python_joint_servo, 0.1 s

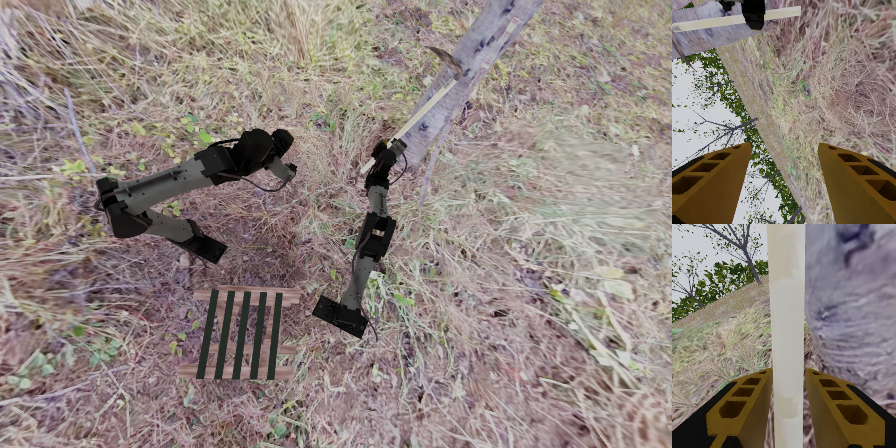R joints 13 146 114 20 7 22, 699 -172 228, 97 10 -21, 2 -94 -34, 31. L joints -34 80 77 -31 -20 92, 377 130 397, 84 -14 -52, -45 34 -82, 66. Camera -3 -129 1100, 31 0 -95, 44 -89 14
right.servo_j([0.219, 2.554, 1.983, 0.356, 0.120, 0.378])
right.gripper.move(0.031)
left.servo_j([-0.590, 1.399, 1.348, -0.545, -0.350, 1.607])
left.gripper.move(0.066)

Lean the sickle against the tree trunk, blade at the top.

right.servo_j([0.221, 2.551, 1.984, 0.352, 0.115, 0.368])
right.gripper.move(0.066)
